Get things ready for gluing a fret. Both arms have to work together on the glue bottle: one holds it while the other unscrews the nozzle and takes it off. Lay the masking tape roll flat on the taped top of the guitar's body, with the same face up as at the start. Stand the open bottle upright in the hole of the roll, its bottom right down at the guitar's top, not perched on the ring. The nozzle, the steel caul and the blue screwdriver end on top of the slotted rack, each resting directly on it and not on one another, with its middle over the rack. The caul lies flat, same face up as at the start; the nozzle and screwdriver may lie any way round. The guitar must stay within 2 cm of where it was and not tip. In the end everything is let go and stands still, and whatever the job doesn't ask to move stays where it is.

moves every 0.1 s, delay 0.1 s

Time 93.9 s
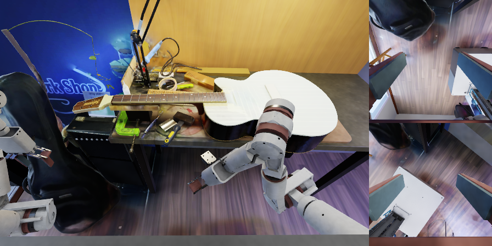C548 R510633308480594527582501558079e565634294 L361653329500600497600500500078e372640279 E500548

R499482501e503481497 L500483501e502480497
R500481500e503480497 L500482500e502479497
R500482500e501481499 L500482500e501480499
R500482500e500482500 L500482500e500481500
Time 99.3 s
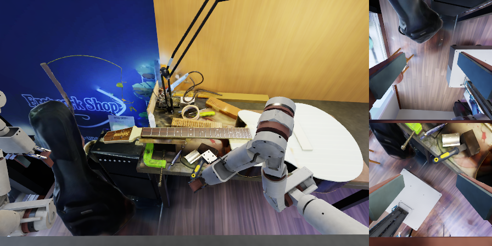C548 R513631310480594527582501558079e567632296 L363651329500600497600500501078e375639280 E500548

hold
R500499510500501499500 L510498501499501500500
R500498521499503499500 L521497502498503500500
R501496537499506499500 L537496503496505500500
R501495550499507499500 L550494504495506500500
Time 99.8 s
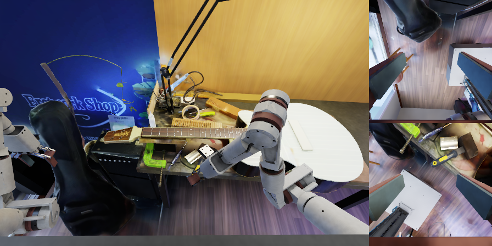C548 R511630318482595527584501554079e568629299 L371650330499600493600500497078e380638284 E500548

R501495557498508499500 L559492506495508500500
R501495561498509499500 L562492506494509500500
R502496562498510498500 L564492506496508500500
R503497562497510498500 L563491506499508500500
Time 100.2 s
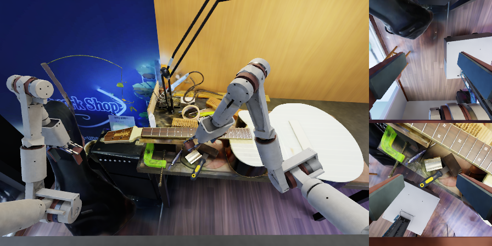C548 R511629341486595526590501544079e571623307 L394648332498599486599500487078e395637291 E500548

R503499562499505500500 L563490505501508499500
R503501561502501501500 L563490505502507499500e547493506
R505505561505496501500 L564490505502508499500
R506508561506492502500 L564490505502508499500
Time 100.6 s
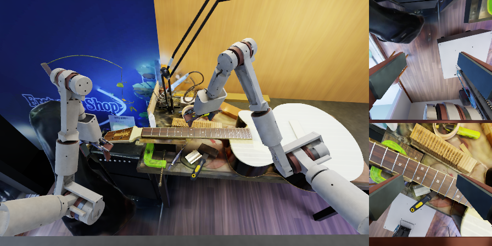C548 R512629369487595528592501540079e574615314 L421644334497599487597500477078e414634295 E500548

R506515559507492502500e508503499 L563490504502507499500
R505521558509492500500e502507494 L563490504502507499500
R499529546511494496500 L563492504502508499500e523487506
R496533537513496492500 L562494504503508499500e516486509
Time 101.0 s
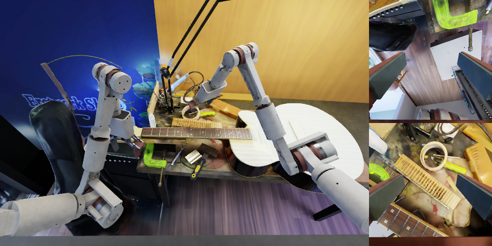C548 R514636395482590540586495551079e578615314 L449640336498600490594499466078e430630296 E500548

R495526523509497493500 L559504506508508497500
R497517513505499495500e491509491 L560514506513507494500
R498508507503499498500e490507492 L550524504515505493500
R498502500 L540531504517505492500e466522488
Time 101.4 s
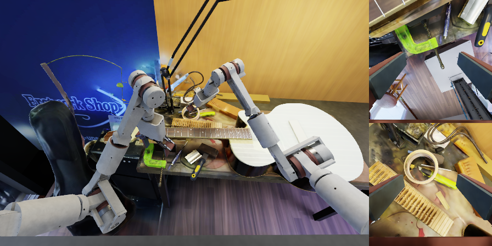C548 R513646406489585551583480552079e577619312 L476643340504600507590499456078e434629295 E500548

L525525501512503495500e463516496
L513517500507502498500
L507508500504501498500
Re495502497 L500502499
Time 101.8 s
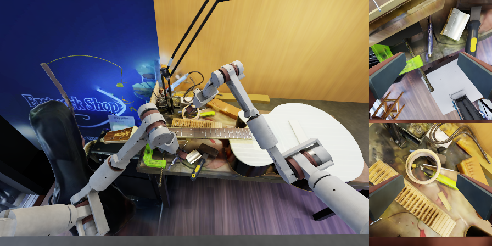C548 R513647405488585551583480552079e576620311 L487652341513597523588500452078e425635292 E500548

Re495502497
hold
hold
hold
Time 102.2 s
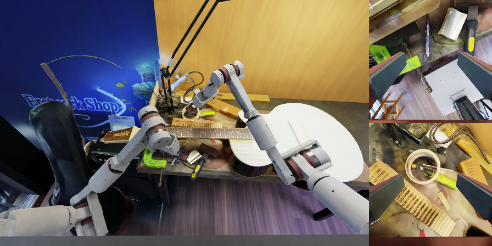C548 R513647406488585551583480552079e575620310 L487652341513596523588499452078e424636291 E500548

hold
R501505508500500500460
R502511517500500500460
R503518523500501500466
R503522528500501500486
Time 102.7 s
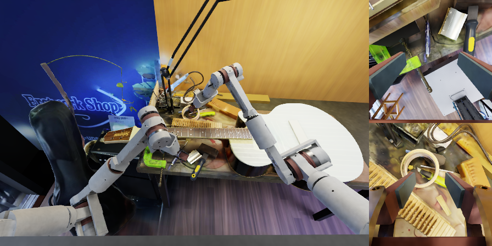C548 R514652412488585551583481552036e575619311 L487652341513596523588499452078e424636291 E500548

R503521520
R502517511
R502516506e493504495
R502516503e493505493
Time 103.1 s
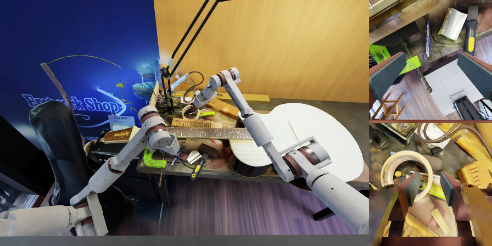C548 R515659418489585551584480551034e574618311 L487652341513596523588499452078e424636291 E500548

R499509500
R500502499
hold
hold
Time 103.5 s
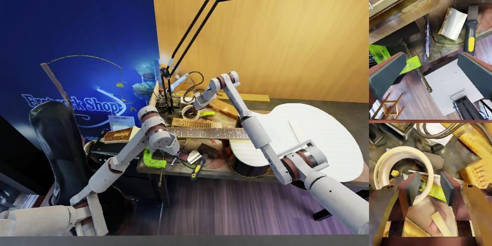C548 R515662419488585551584481551034e573619310 L487652341513596523588499452078e424636291 E500548

R500499500500500500466
R500499500500500500466
R500500500500500500480
R500500500500500500491
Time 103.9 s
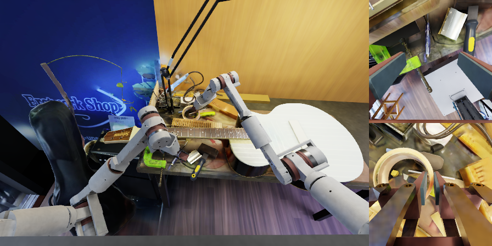C548 R515662419488585551584481552010e573619310 L487652341513596523588499452078e424636291 E500548

R500499500500500500491
R500499500500500500491
R500489500
R500479500
R501470500498499502491
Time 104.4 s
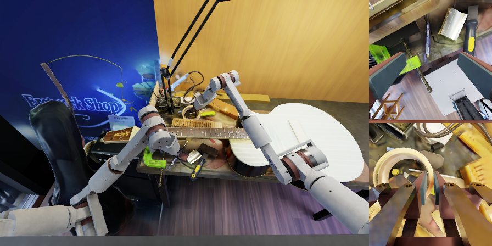C548 R515660418489586550584481552010e573619311 L487652341513596523588499452078e424636291 E500548

R502464499496498504491
R510454495492497508491
R516448491487496512491
R533455486491494507491e515485512
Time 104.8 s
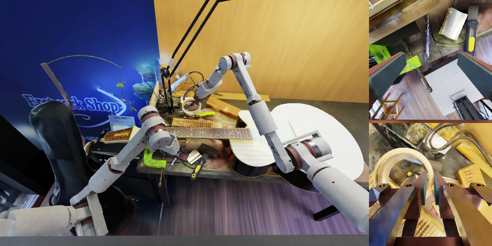C548 R516643415478589540582495557010e575612316 L487652341513596523588499452078e424636291 E500548

R546465479497492500491e521499502
R550476474498492499491
R553482472498493498491
R556490472499493498491
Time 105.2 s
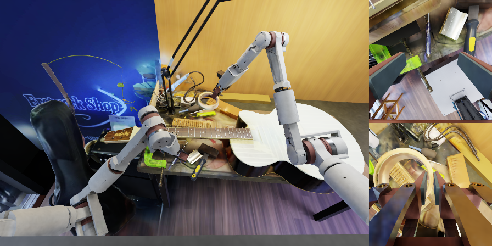C548 R535629405472591530574500567010e585610318 L487652341513596523588499452078e424636291 E500548

R556495472500492499491
R557500471500493499491e532515486
R557502471499494499491e531515484
R555503471499494500491
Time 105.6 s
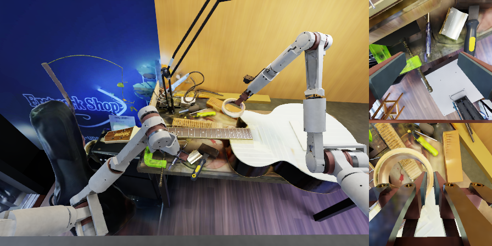C548 R559627392470592526565500576010e600615314 L487652341513596523588499452078e424636291 E500548

R556502471500493500491
R556503470499493499491
R556504470499494499491
R543513478500496499491
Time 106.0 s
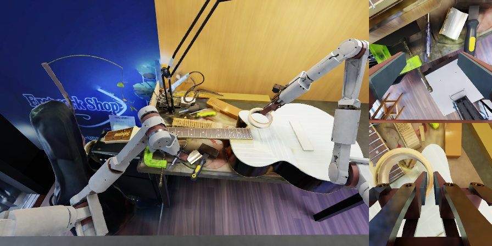C548 R583629379468592521556500583010e616620306 L487652341513596523588499452078e424636291 E500548

R530522485500497499491
R516520492
R504515498
R500511499
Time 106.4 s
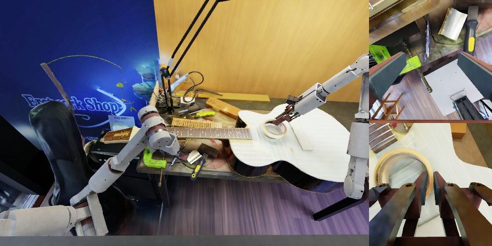C548 R593636374468593520553500585010e624624298 L487652341513596523588499452078e424636291 E500548

R500509499
R500504500
hold
hold
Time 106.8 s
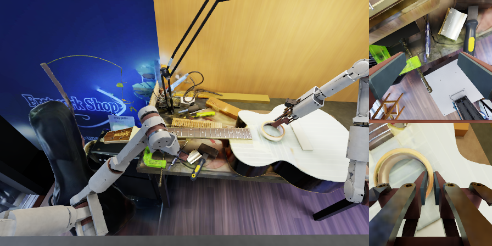C548 R593639373468593519553500585010e624626297 L487652341513596523588499452078e424636291 E500548

hold
R500499500500500500525 L501508506500501500460
R500499500500500500525 L501516512501502500460
R500500500500500500519 L501523514501502500460
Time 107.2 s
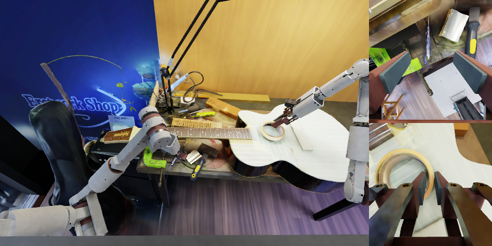C548 R593639373468593519553500585022e624626297 L487654343514596524587499451059e423636291 E500548

L501527515501501500478
R500489500 L499521510500501500494
R500478500 L499515505e490500501
R494470496500505500500 L499512502e492500501
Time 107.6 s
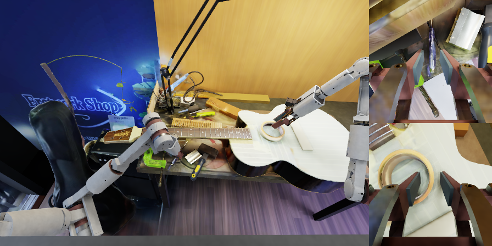C548 R593637373468593519553501585033e624625298 L488664348515596524586499450027e418638290 E500548

R487465491499509499500 L499511500
R485476491499509498500 L500506500
R485488492499508498500
R491495494500504499500
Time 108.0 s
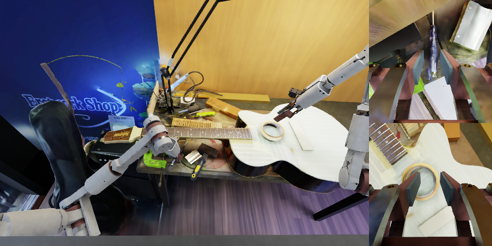C548 R589625369473594521564501577033e620621304 L488667349515596524586499450027e416639289 E500548

R497498499
hold
hold
hold
L500499500500500500472
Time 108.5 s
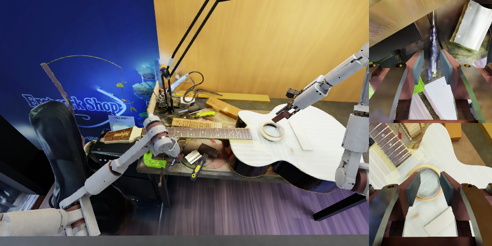C548 R588625369474594522564500576033e619621304 L488667349515596524586499450027e416639289 E500548

L500500500500500500472
L500500500500500500485
L500499500500500501489
L500499500500500500489
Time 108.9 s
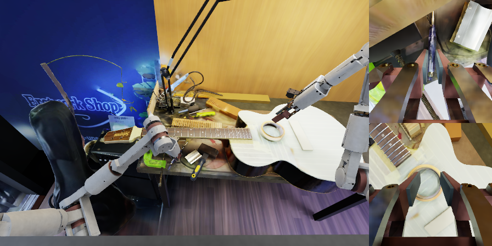C548 R588625369474594522564500576033e619621304 L488667349515596524586499450011e416639289 E500548

L500500500500500500489
L499489498
L499478497
L500481497499508499490
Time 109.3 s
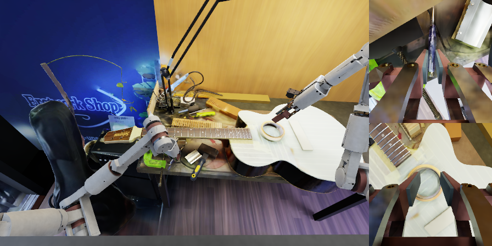C548 R588625369474594522564500576033e619621304 L486666347513596523586500450011e416638290 E500548

L501486495498516498490
L500491494497524497490
L500495492496531496490
L498493494496532496490
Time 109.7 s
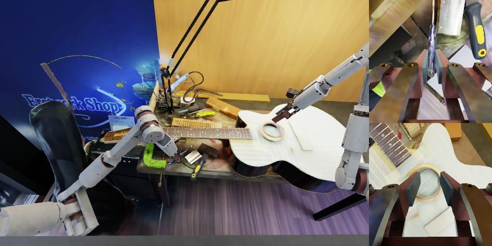C548 R588625369474594522564500576033e619621304 L488661343523596513566494425011e413635295 E500548

L498490496496532496490
L499467501496519497490
L499444505495506498490
L504442520497503498490
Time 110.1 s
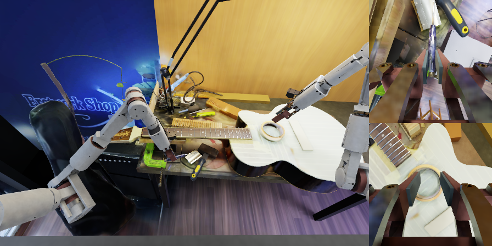C548 R588625369474594522564500576033e619621304 L487652342530595496534485407011e408628304 E500548

L506449533
L507470549504500501490e502456533
L509489561507500502490e497458528
L506498563507500504490
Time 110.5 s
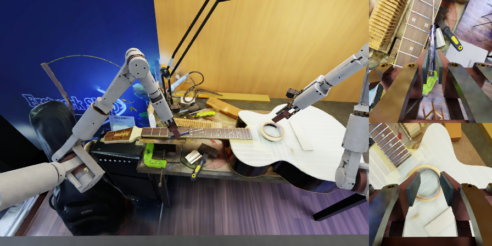C548 R588625369474594522564500576033e619621304 L491635359531595497532486406011e413611317 E500548

L508498562507500503490
L508508557507500503490
L507519553506499503490
L504534530503499501490e500493503
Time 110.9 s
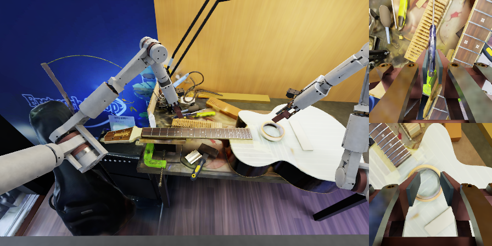C548 R588625369474594522565500576033e619621304 L493638386527596507532498405011e416599324 E500548

L500545508e492510497
L498536500
L499523499
L500515500
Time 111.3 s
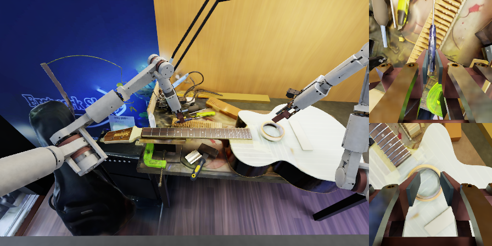C548 R588625369474594522565500576033e619621304 L495653390527596509532499405011e415601323 E500548

L499510500
L499508500e495497502
L499509500e494496503
L498505500
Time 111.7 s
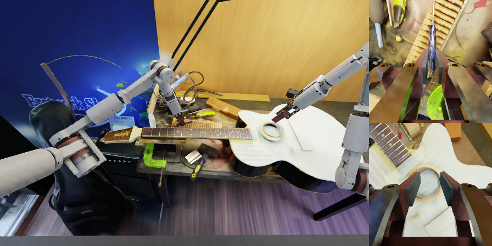C548 R588625369474594522564500576033e619621304 L495657390527596509532500405011e414602323 E500548

hold
hold
hold
L499499500500500501540
L499499500500500501540
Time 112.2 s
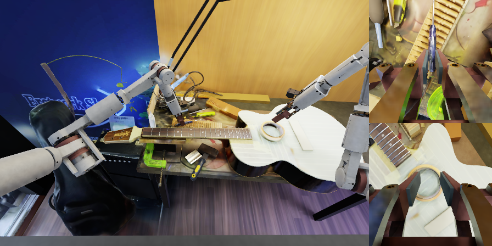C548 R588625369474594522565500576033e619621304 L495658390527596509532500405015e414601323 E500548

L500499501500500500539
L500499501500500500520
L500499500500500500506
hold
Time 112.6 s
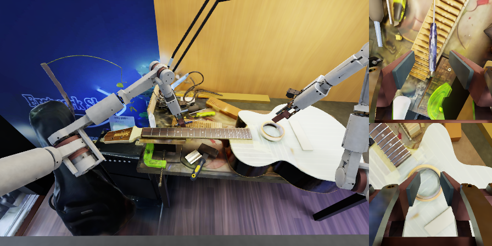C548 R588625369474594522565500576033e619621304 L495658390526596509532500405056e414601323 E500548

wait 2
L500490502
L500480503
L501465504500497500500
L501453504500493500500
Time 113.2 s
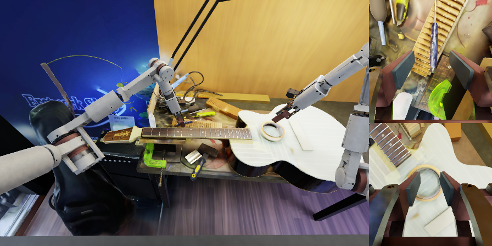C548 R588625369474594522565500576033e619621304 L494654391525596509533500406056e414599324 E500548

L502452489501491500500
L503455473501489499500
L504475457501491499500
L504494445501493499500e489526489
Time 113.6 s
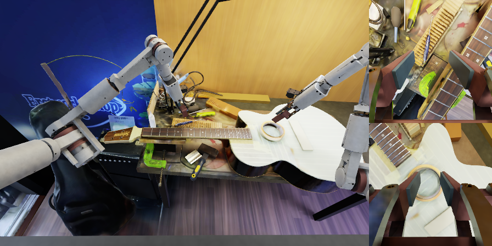C548 R588625369474594522565500576033e619621304 L496633383525596514547500412056e414596325 E500548

L503501441501493499500e491530486
L502501441501493499500
L504506441501492498500
L504512443501492498500
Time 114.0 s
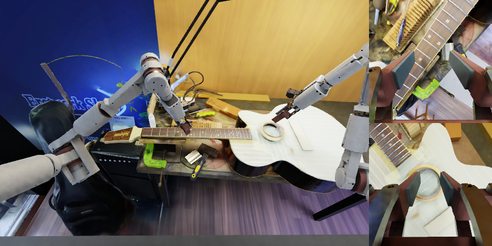C548 R588625369474594522565500576033e619621304 L497633358525595518559500419056e411609318 E500548

L504531460507496490500
L504548478515499481500e457576431
L497554488514499483500e456574418
L497553493510499486500
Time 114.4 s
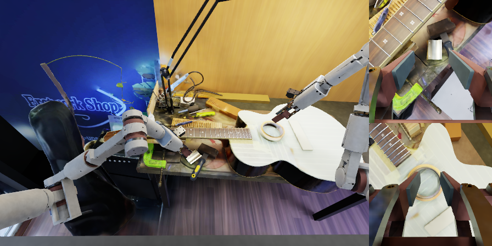C548 R588625369474594522564500576033e619621304 L499647345541585534564501423056e402632299 E500548

L496539497506500491500
L496526497504500495500e492525449
L499511499502500497500e506518465
L500505496
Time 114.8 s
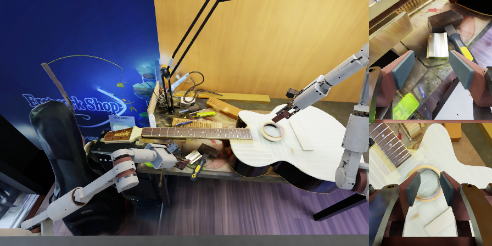C548 R588625369474594522564500576033e619621304 L498661344551575543564501423056e391646276 E500548

hold
hold
hold
L507503505502500498500
L513508510503500497500
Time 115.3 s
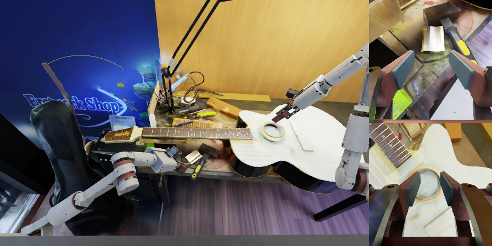C548 R588625369474594522565500576033e619621304 L499662345553573544563500423056e393648272 E500548

L510510508e517508484
L509508507e522508483
L510507506
L508507506
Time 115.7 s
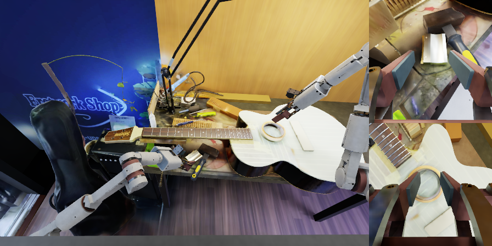C548 R588625369474594522565500576033e619621304 L503665348553572544563501423056e397650269 E500548

L504503503e509502493
Le507502492
hold
hold
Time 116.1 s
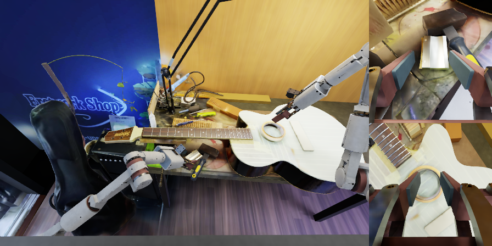C548 R588625369474594522565500576033e619621304 L505666349554572544563501423056e400650268 E500548

hold
L500502500
L501505499
L501503499
Le505502493
Le505502493
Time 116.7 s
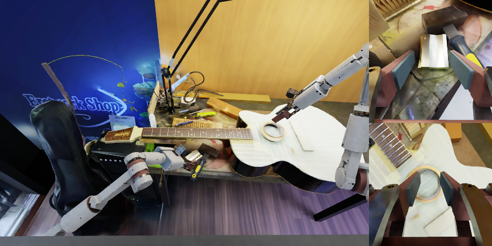C548 R588625369474594522565500576033e619621304 L505667349553572545563501423056e400651267 E500548

hold
hold
hold
L500500500500500500460
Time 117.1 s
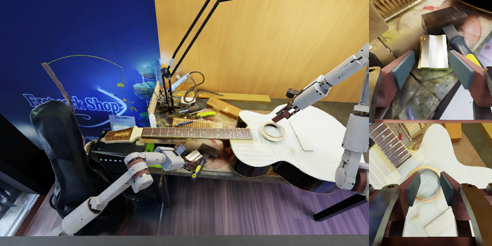C548 R588625369474594522565500576033e619621304 L505667349554572545563500423056e402651266 E500548

L500500500500500500460
L499500500500500500460
L499500500500501500460
L500499500500501500460
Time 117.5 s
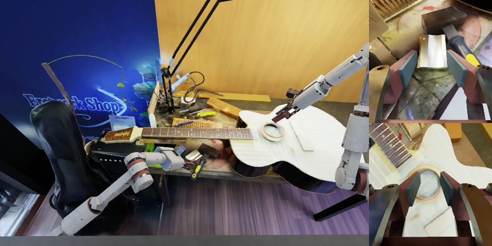C548 R588625369474594522565500576033e619621304 L505667349554572544563500423048e402651265 E500548

L498489498
L497480494
L503472481e518503490
L510467469e529504484
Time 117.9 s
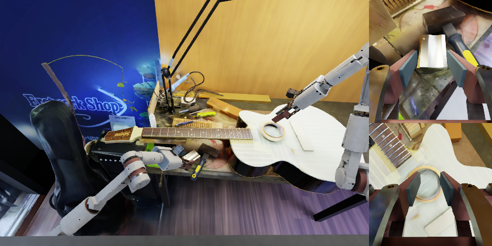C548 R588625369474594522565500576033e619621304 L503663347552573544564501423048e403651266 E500548

L519454479500503498490
L523443494500505499490
L525440511501507499490
L527443520501510498490
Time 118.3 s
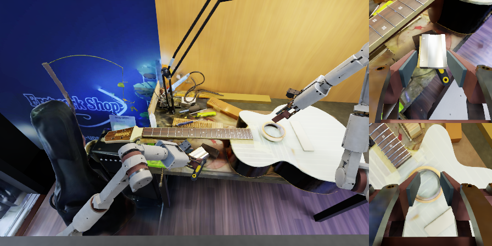C548 R588625369474594522565500576033e619621304 L511644340555573540559500420048e416647272 E500548

L521464540501517499490
L518484556501523499490e480459566
L513494563500522500490e473452567
L510496566501522501490
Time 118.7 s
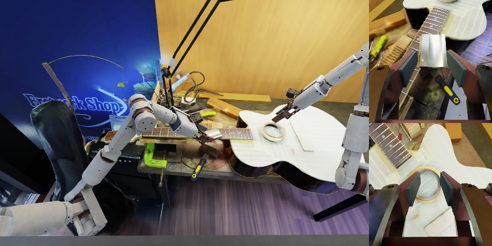C548 R588625369474594522565500576033e619621304 L522633357565572522533499406048e420632296 E500548

L511496564501523500490
L513496562500523500490
L510516549499516500490e512439537
L507536534499510500490e513456521
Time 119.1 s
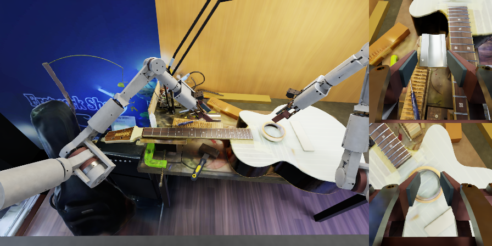C548 R588625369474594522565500576033e619621304 L527635387570572499497502400048e421607318 E500548

L501541516500505500490
L501535503
L501525499
L500514500e496497502
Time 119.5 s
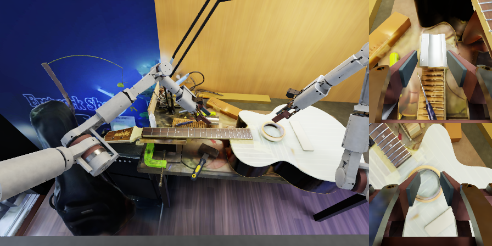C548 R588625369474594522565500576033e619621304 L527652390568573495492501400048e423601321 E500548

L500509500e494495504
L499508501
L499507501
L500506500
